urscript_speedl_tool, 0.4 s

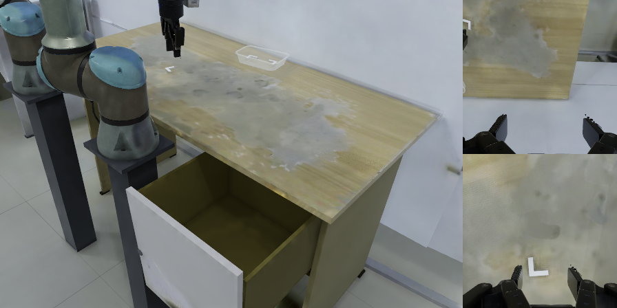R -173 502 1265, 0 100 -1, 48 0 -88, 58. L -377 155 1468, 32 87 37, -76 0 66, 88. Camera 578, 2 58 81, 100 -3 0

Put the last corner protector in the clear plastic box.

speedl(in_tool([-0.028, -0.009, 0.005, 0.00, 0.00, -0.09]), a=5) # right
rq_move(86) # right
speedl(in_tool([0.000, 0.000, 0.000, 0.00, 0.00, 0.00]), a=5) # left
rq_move(0) # left
